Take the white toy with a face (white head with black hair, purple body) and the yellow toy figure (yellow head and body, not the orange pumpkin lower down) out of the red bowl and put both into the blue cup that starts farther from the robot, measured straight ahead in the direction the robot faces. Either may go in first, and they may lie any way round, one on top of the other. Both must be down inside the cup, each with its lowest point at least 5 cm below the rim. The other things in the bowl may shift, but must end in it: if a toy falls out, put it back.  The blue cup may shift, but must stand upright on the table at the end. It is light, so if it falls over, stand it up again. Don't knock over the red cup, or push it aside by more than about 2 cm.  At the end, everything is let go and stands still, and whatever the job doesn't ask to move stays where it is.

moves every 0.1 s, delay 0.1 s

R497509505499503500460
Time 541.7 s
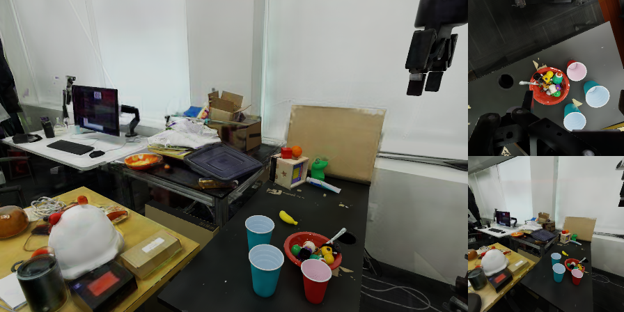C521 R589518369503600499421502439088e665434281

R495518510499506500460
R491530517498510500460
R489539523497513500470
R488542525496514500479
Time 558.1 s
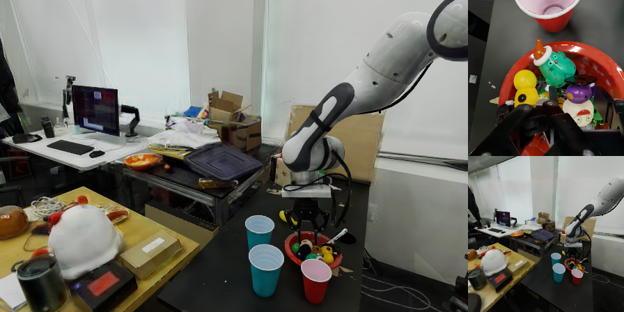C521 R558635406505591459407519531044e601487364

R495516500503501502500
R495515499503501502500
R495514499503501502500
R495513499502501502500
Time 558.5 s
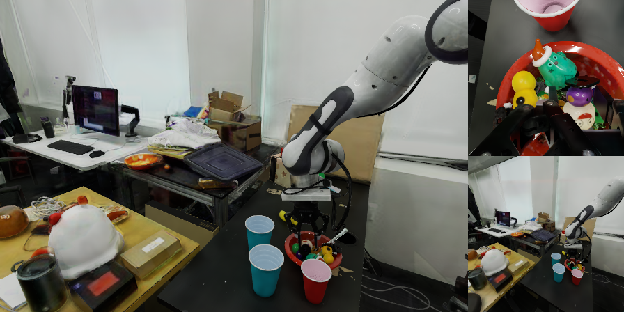C521 R558637405505591460407519532044e600488364

R496511500
R496510501
R495509502503501502500
R495508502503501502500
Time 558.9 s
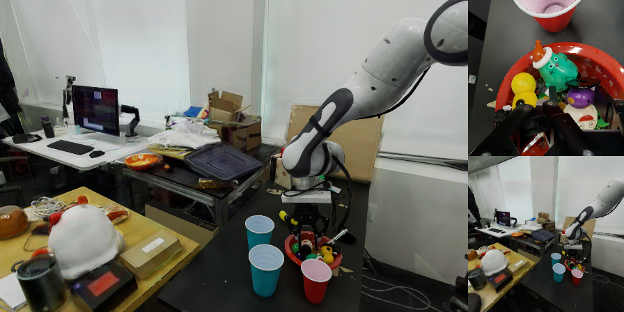C521 R558638405505591460407519531044e600489364

R495508502503501502500
R495508501
R496507500502501501460
R497505499501501501460
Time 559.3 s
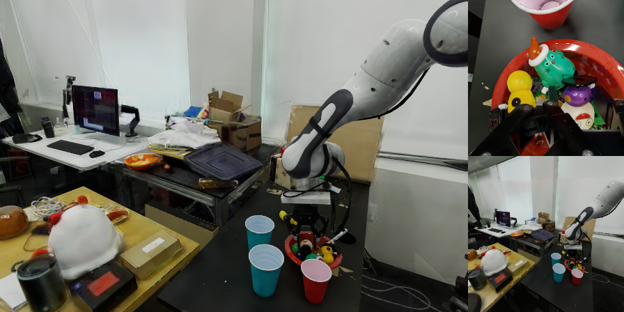C521 R557639405504592462407517532040e600489364

R499503499500500501460
R500500500500500500469
R501499500500500500472
R501499500500500500472
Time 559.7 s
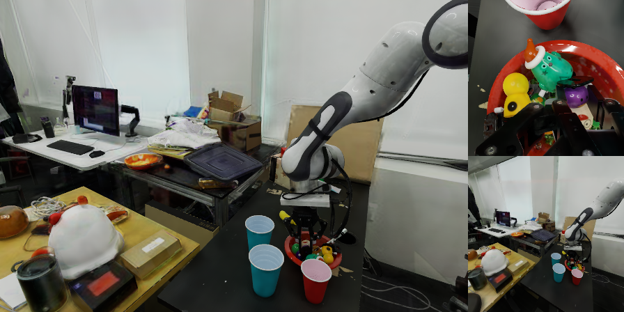C521 R557640405503592462407517533028e600489364

R501499500500500500472
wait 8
R501490500
R501481500
R498467501502499500490
R496455501504499501490
R490441502509499501490
R486432502513499501490
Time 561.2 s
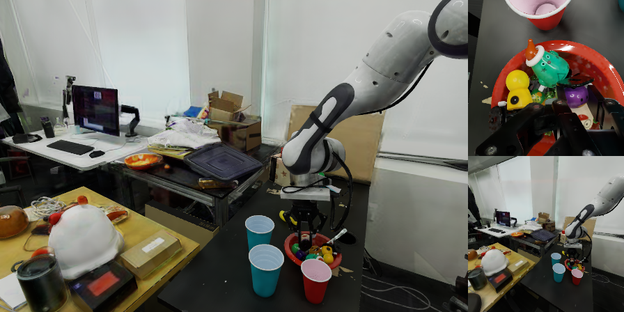C521 R555631407502594466407514533028e600483361

R477440503514499500490
R471453504514499500490
R467467507514499499490
R465483511512500499490
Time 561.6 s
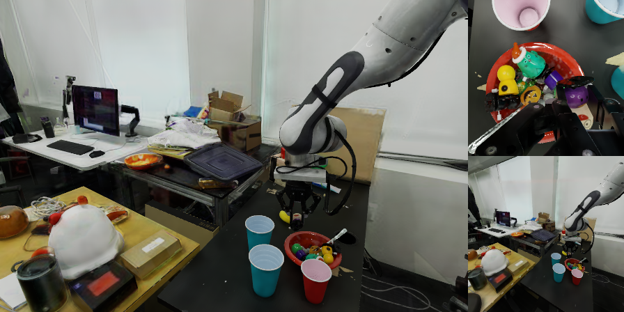C521 R545615410500598479406507533028e598472354

R462494514511500498490
R461500517510500498490
R469503518508500498490
R470507519507500499490
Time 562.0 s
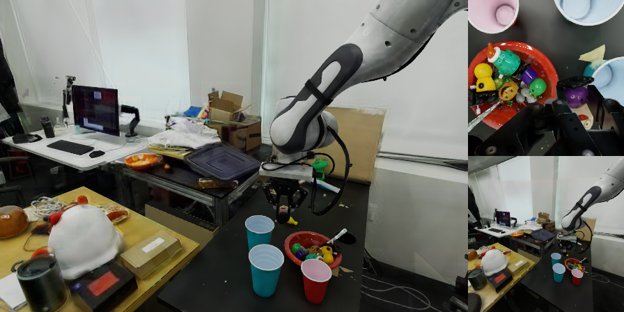C521 R536612411500599488406504533028e595471350

R473510519507500499490
R474510520506500499490
R475509518506501499490
R477508516505501499490
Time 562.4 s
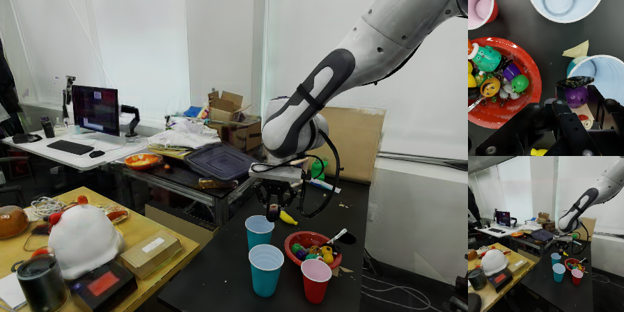C521 R530613413499600493405502533028e592474349

R481508514504501498490
R484507513504500498490
R485507513504500498490
R486506513504500499490
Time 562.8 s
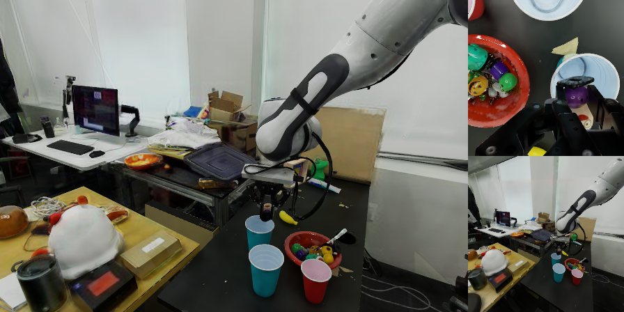C521 R525614415499600496405501533028e590477348

R486506512504501499490
R487506512503501499490
R489506510503501498490
R491506510
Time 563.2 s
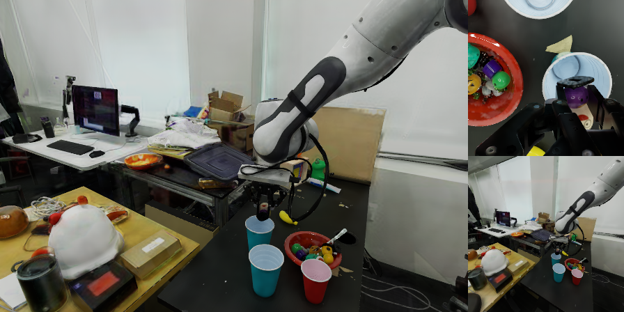C521 R523614416499600498405500533028e589478348

R493505509
R494505508
R495504508
R496504507
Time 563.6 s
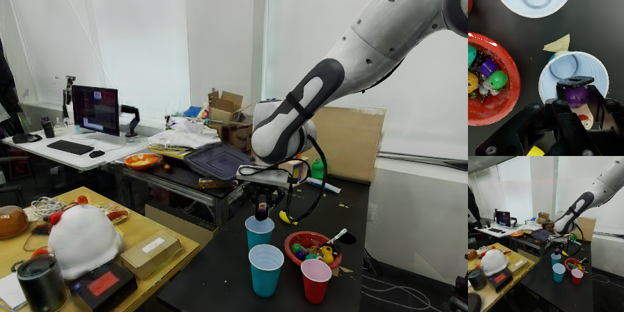C521 R522614417499600499406500533028e588480348

R496504506
R497503503
R499502501
hold
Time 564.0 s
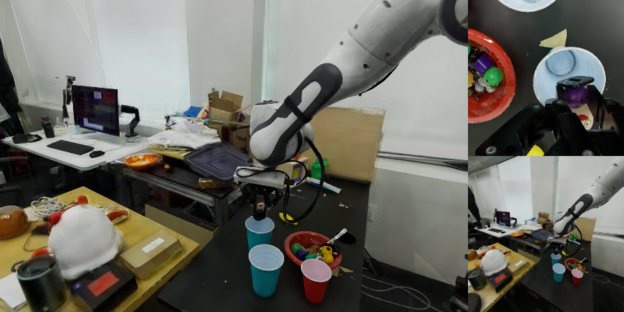C521 R521616419500600501406500533028e587481348

R501498499
R501498499
R501498499
R502499499
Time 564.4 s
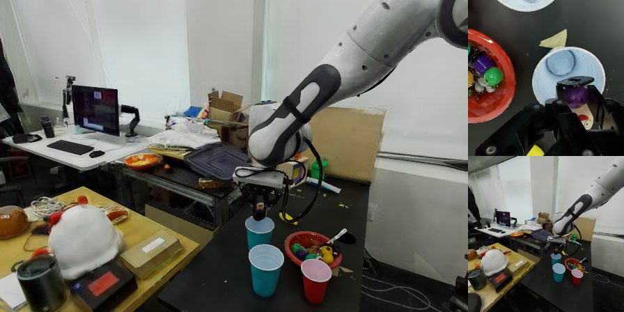C521 R521616419501600500406501533028e587482348

R502499499
R501499499
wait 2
R501509499
R501519499
R501530499
R499536500
R496534502
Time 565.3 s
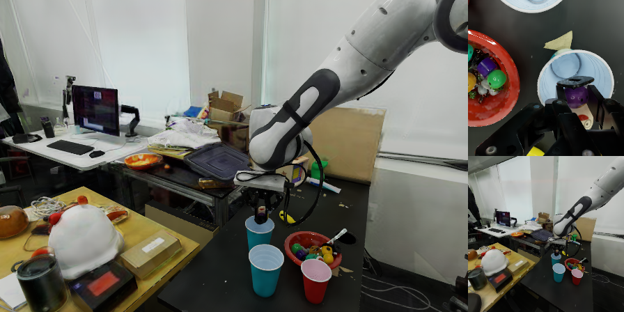C521 R523621417503600499406503533028e586485349

R492531505501500503490
R491526506501500504490
R490521506501500504490
R490518506501500504490
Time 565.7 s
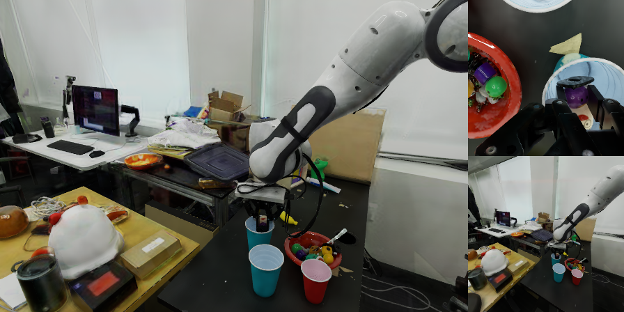C521 R524628417504600499406504533028e585490350

R489514505501500504490
R489513505501500504490
R490513505501500505490
R490513505501500505490
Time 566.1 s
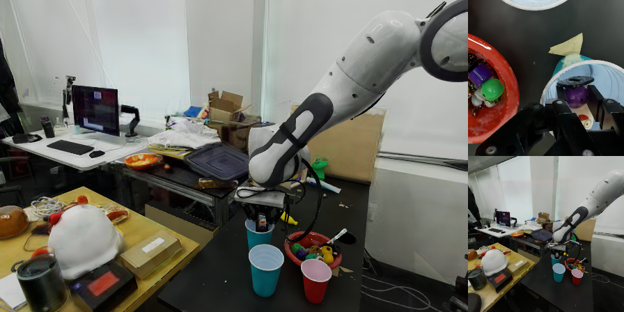C521 R523631417504600499406505533028e585493351

R491512504501500504490
R491511504501500504490
R491509504501500504490
R491507504501500504490
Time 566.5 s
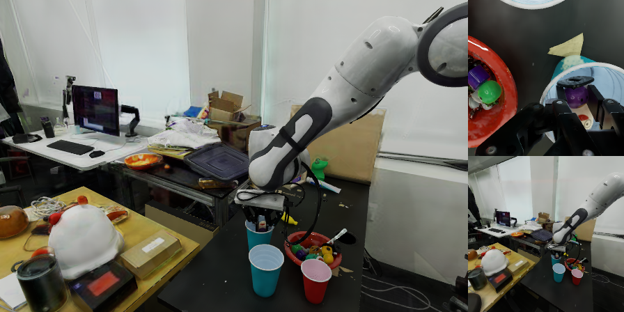C521 R523633417504600499406504533028e585494351

R491506504501500504490
R491505504501500504490
R491505504501500504515
R492505504501500504515
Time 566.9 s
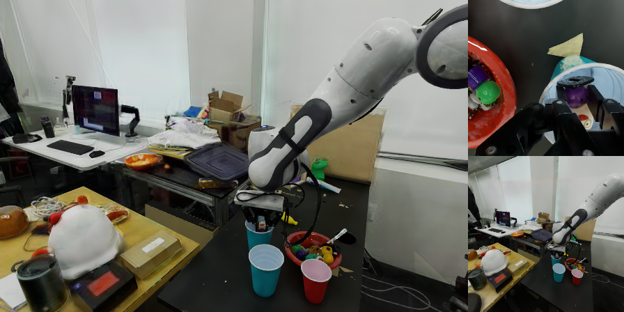C521 R523633418504600499406504533028e585495351

R493505503501500504515
R496504502500500503508
R497502500
hold
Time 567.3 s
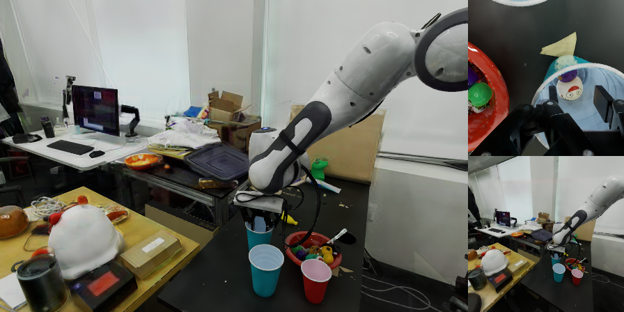C521 R521635419501600500406501533044e585496352

hold
hold
hold
hold
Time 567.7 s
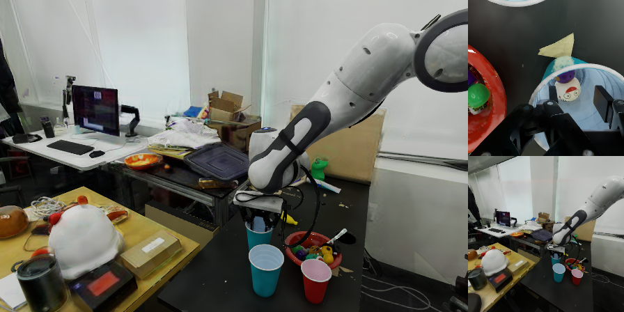C521 R521635418500600499406500533044e585496352

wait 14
R501488499
R502477500
R503456499501501499500
R506437497501502499500
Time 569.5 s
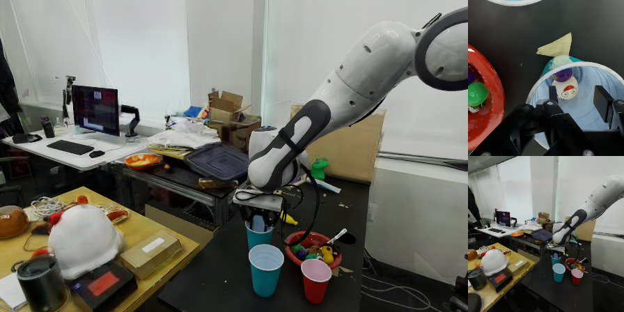C521 R520632419499600500406499533044e586493351

R521441490502504498513
R537451482502505497513
R549465476502507497510
R555480473503507498500
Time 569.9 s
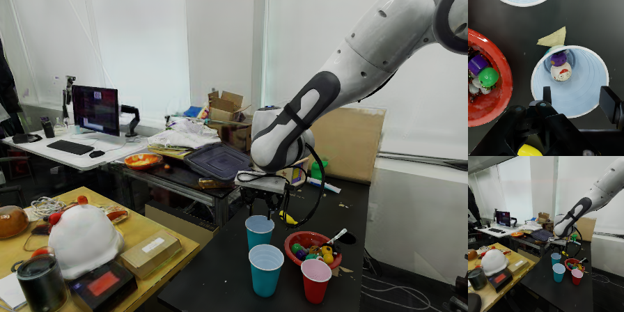C521 R524617418499600502406499535057e588481348

R556489473503507498500
R556494473503506499500
R544495478503505499500
R543494479503505500500
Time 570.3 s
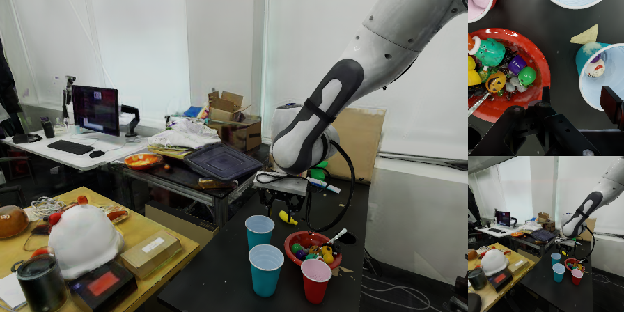C521 R539617412501600504408499539057e591471345

R543493479504505500500
R546493478504506500500
R538493481503505500500
R539494481503505500500
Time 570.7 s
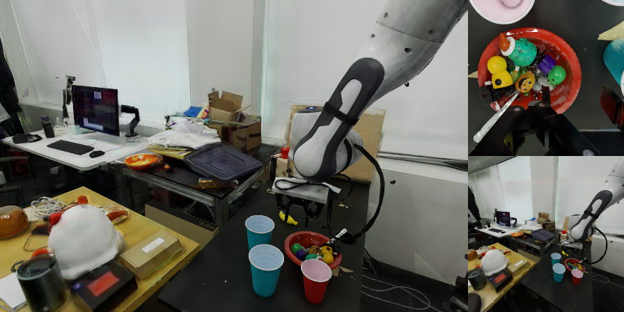C521 R551617407502600507409499542057e594466343

R540496481504505501500
R543498481504505501500
R536497483503505501500
R530502486503505501500
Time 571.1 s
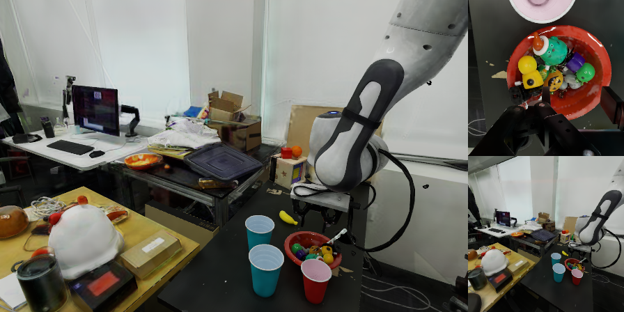C521 R562619402502600509411498545057e595463342

R524506491503504501500
R520509494503504501500
R518510496503504501500
R514511498503504501500
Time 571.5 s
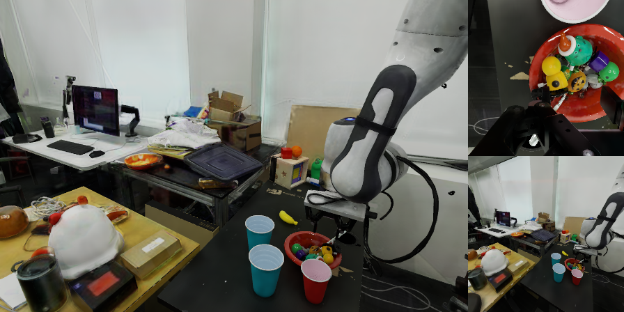C521 R569621399503599511412497547057e596462342

R510510500502504501500
R506510501502503501500
R503510503502503501500
R501511504502503501500
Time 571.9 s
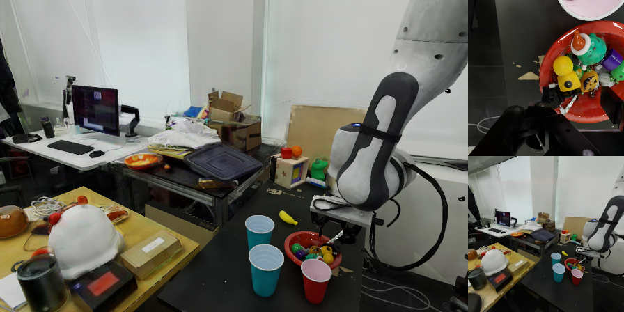C521 R572624399504599512413497548057e595463342

R500512504502503501500
R499512504502503502500
R498511504502503502500
R496508504501503502500
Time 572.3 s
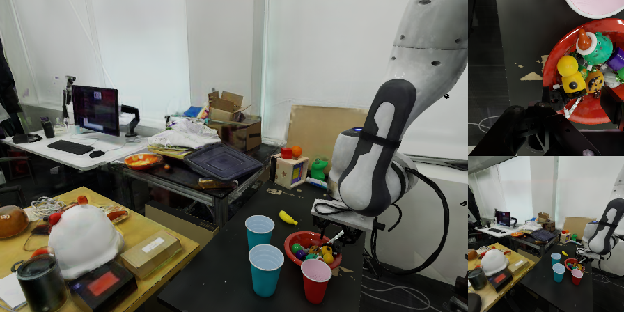C521 R573626399504599513413497549057e594465343

R496506504501502502500
R495504505
R494503506
R495503505
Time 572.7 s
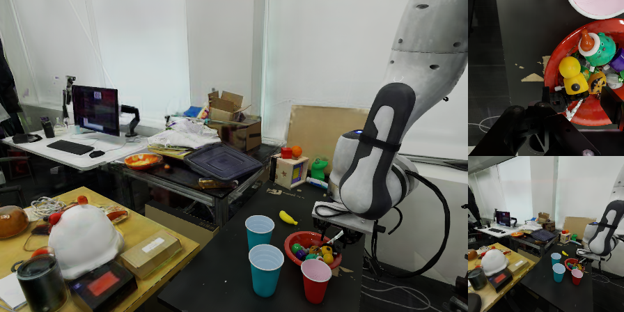C521 R573627398504599513413497550057e594466343

R495503505
R497503504
R498502502
R499501501
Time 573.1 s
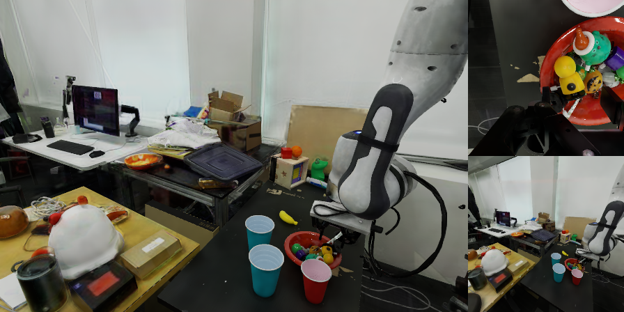C521 R572627400502599514414495551057e594467344

hold
hold
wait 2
R499505499504505496500
R498510499509509493500
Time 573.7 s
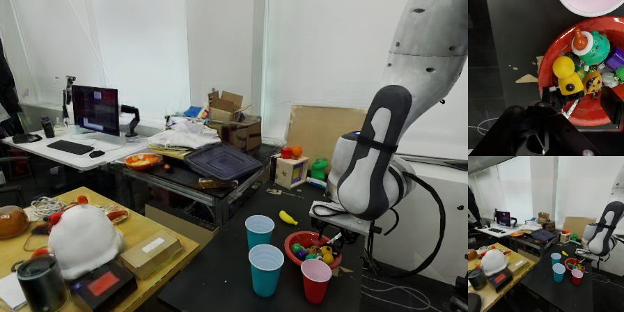C521 R572628400502599514414495552057e593468344

R498518500509509493500
R497523500508506494500
R498522503505503497500
R503519510504502498500
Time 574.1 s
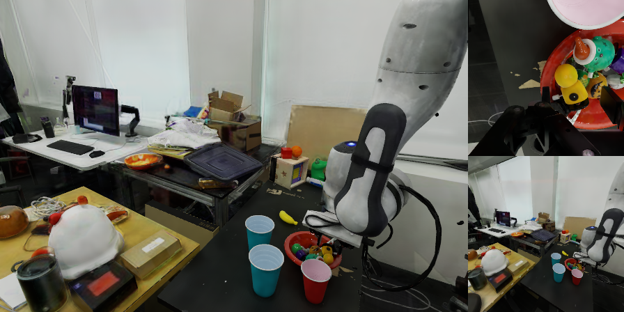C521 R570633397509598520418496557057e585473338

R505515514503502499500
R504511513
R502508510
R502507508
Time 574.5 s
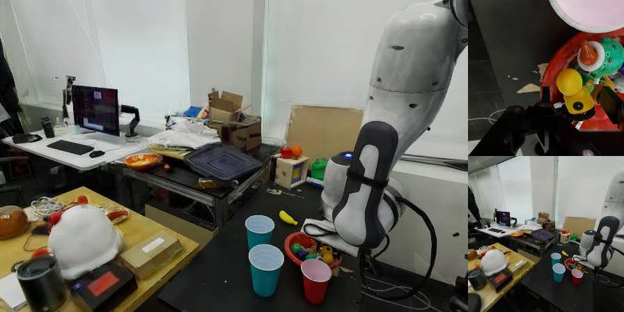C521 R572637399510597521419496558057e582478338

R501507507
R501507506
R500507505
R500506504
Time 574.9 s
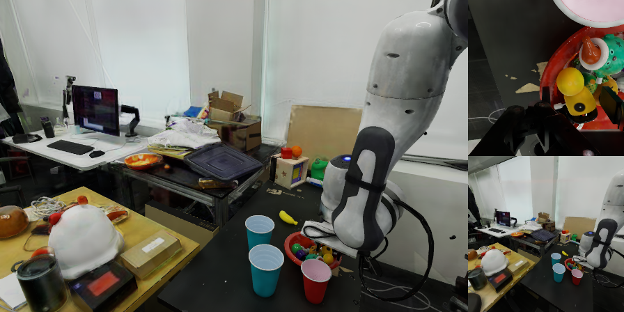C521 R572640401510597522419496558057e582480339

R499504503
R499502503
R499501503
R499500503
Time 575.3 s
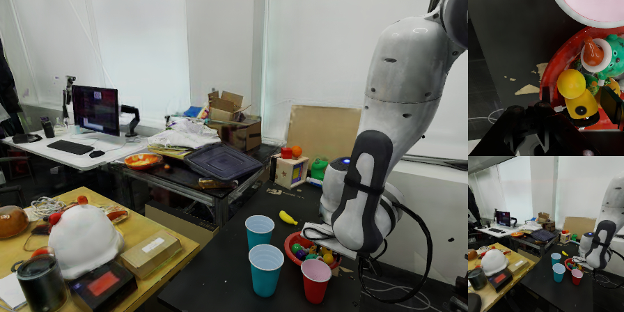C521 R572641401511597522419496558057e581481339

R499500502
hold
R500500501500499500460
R500500501500499500460
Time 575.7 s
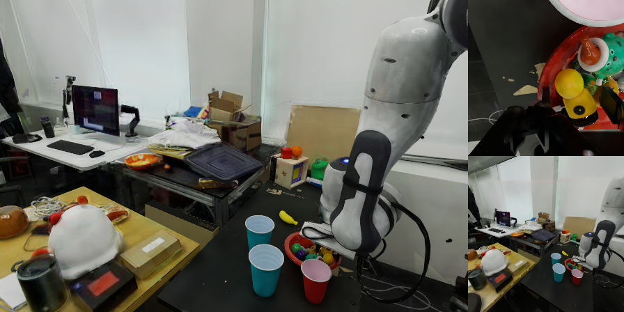C521 R572641401510597522420495559055e581482339

R501500501500499499460
R501500501500499499460
R501500500500499499465
R501500499500499499473
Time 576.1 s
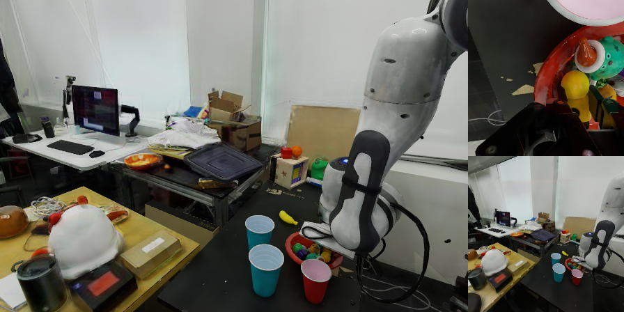C521 R572641402510597522419495559027e581482339

R501500499500500499474
R501500499500500500474
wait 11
R499490497
R498480495
R495466496499500500490
